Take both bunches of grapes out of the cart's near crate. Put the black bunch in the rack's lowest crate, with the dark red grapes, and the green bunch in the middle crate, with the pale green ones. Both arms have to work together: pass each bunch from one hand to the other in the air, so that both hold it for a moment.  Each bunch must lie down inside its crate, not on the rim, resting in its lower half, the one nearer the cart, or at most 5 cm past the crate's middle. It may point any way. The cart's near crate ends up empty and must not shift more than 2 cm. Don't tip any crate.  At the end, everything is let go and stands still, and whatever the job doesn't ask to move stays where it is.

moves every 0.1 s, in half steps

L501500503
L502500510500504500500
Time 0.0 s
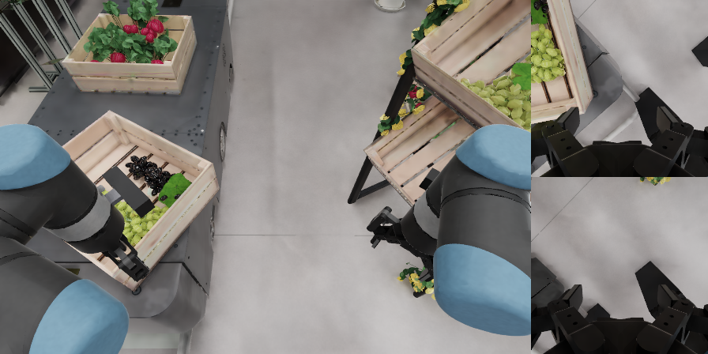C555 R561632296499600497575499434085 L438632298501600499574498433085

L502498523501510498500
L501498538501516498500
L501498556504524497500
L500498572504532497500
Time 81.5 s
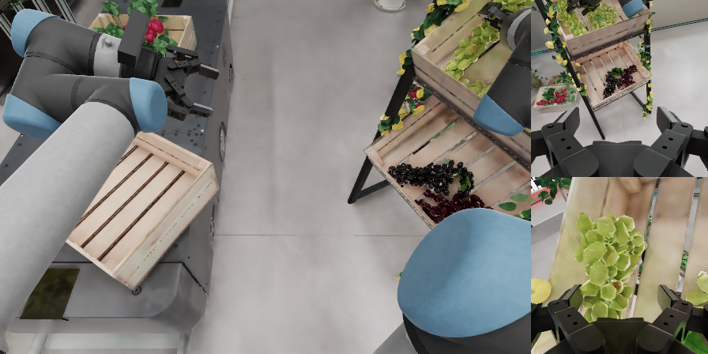C555 R631585410536543583580532449085 L477593366591542504496517402085

R497494496
R498496499
hold
hold
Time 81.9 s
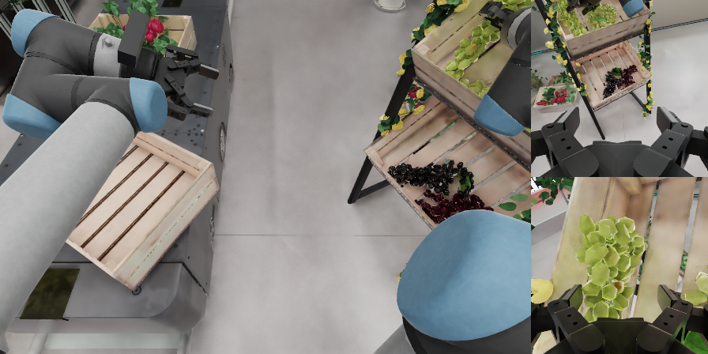C555 R631584410536542583580532449085 L477593366591542504496517402085

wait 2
R496496491
R492492480
R489488470
R488484462
R487482460
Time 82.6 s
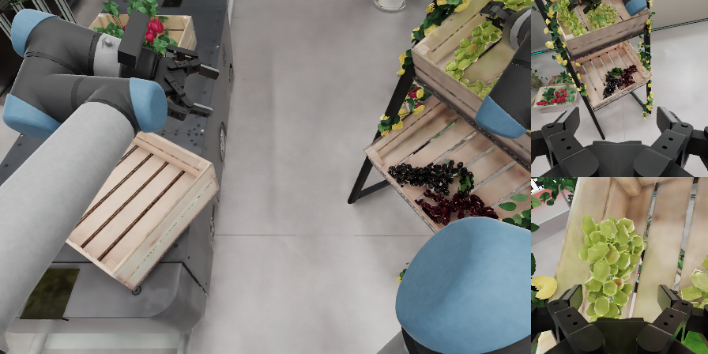C555 R630583408536542583580532449085 L477593366591542504496517402085

R486482457
R485482459
R486484457
R486484457
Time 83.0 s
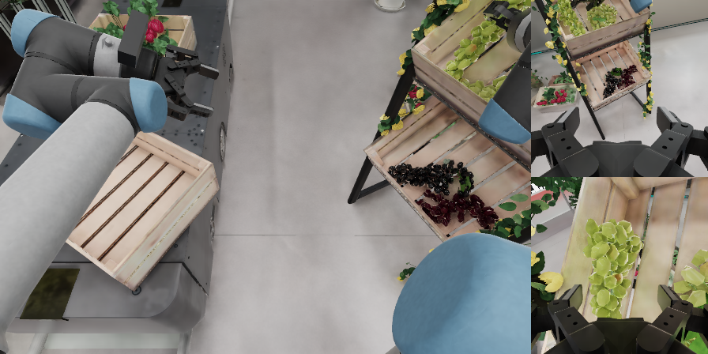C555 R628581403536542583580532449085 L477593366591542504496517402085

R487484455
R487484455
R490486454
R489486456
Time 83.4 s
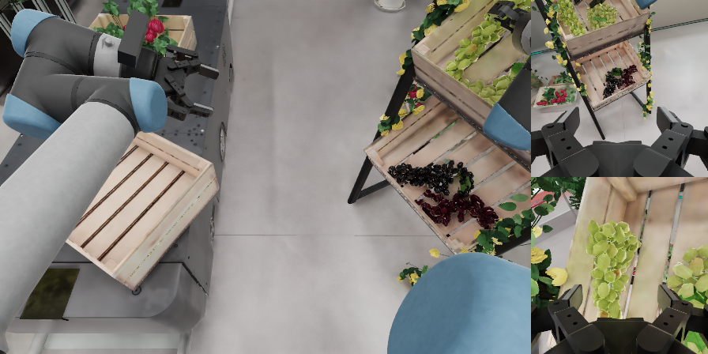C555 R627578397536542583580532449085 L477593366591542504496517402085

R490488459
R492490467
R493492470
R494492472
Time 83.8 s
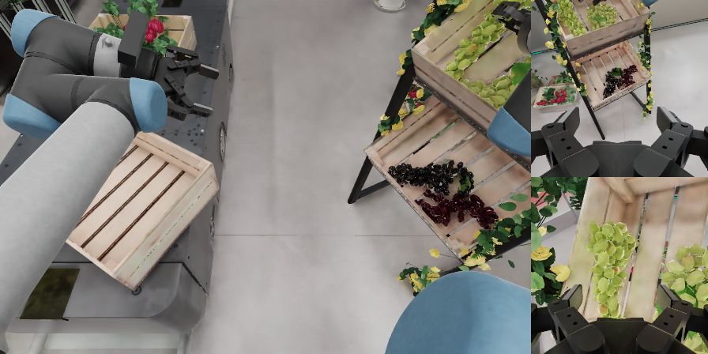C555 R625577393536542583580532449085 L477593366591542504496517402085

R494492472
R494494472
R495494475
R495494475
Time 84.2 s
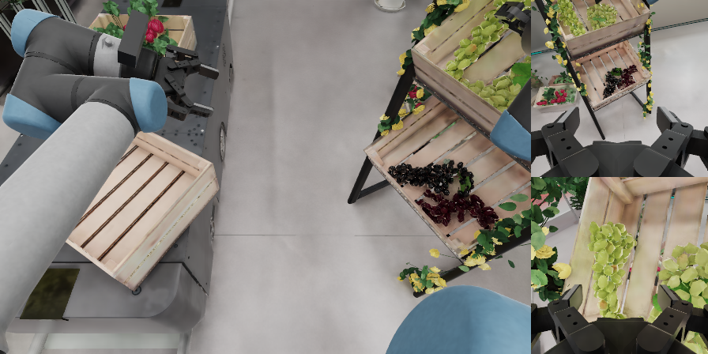C555 R625575389536542583580532449085 L477593366591542504496517402085

R496496478
R497496480
R497498483
R497498485
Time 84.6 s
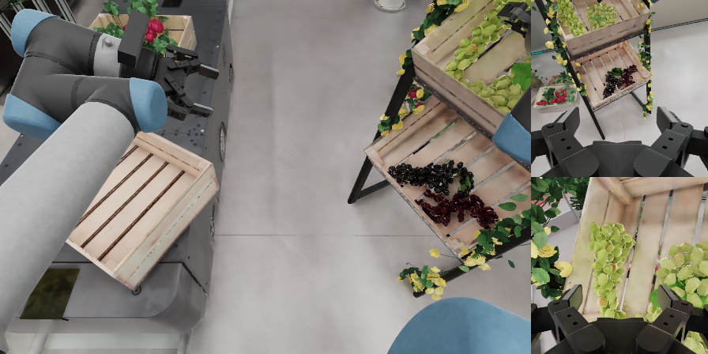C555 R624575387536542583580532449085 L477593366591542504496517402085

R498498486
R497498487
R497498487
R498500490
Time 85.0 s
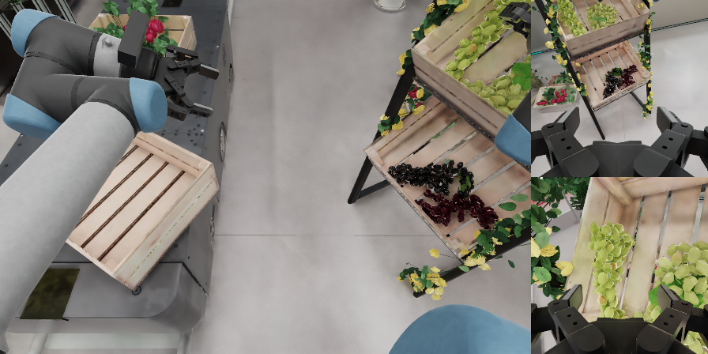C555 R624574386536542583580532449085 L477593366591542504496517402085

R498500490
R498500490
R500500491
R500500491
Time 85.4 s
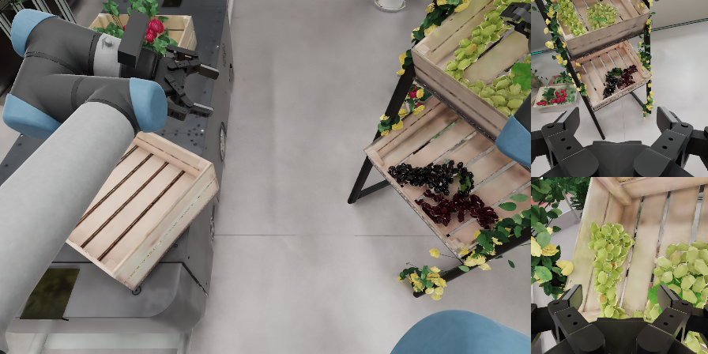C555 R623574385536542583580532449085 L477593366591542504496517402085

R500500491
R500502491
R497502492
R497502492
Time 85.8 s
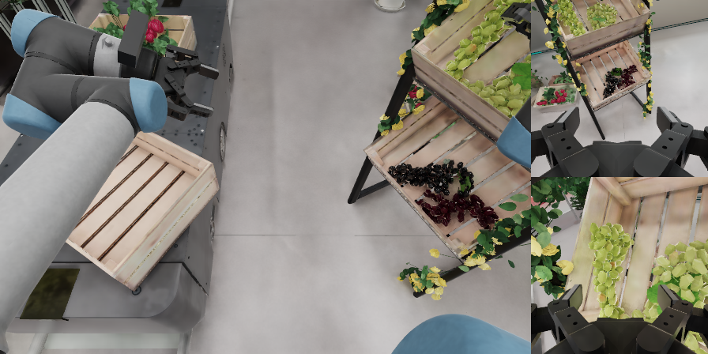C555 R623573384536542583580532449085 L477593366591542504496517402085

R497500492
R499500493
R501502494
R500502496
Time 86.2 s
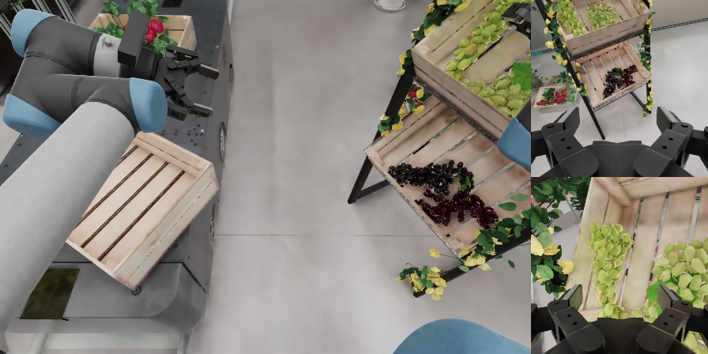C555 R623573383536542583580532449085 L477593366591542504496517402085

R501502498
hold
hold
hold
